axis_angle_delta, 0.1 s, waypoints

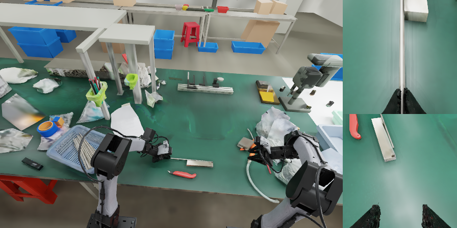R 322 -324 175, 23 71 -66, 95 -31 -1, 40. L 349 88 29, 6 -76 -64, -100 -2 -7, 6. Camera -117 62 877, 70 3 -72, 8 -100 3

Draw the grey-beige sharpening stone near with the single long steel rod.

right position: 0.0 0.0 0.0; rotation: 0.16 0.12 0.98 0.3; gripper: 4.0
left position: -2.1 -0.2 -1.4; rotation: -0.01 0.98 -0.18 5.2; gripper: 0.0
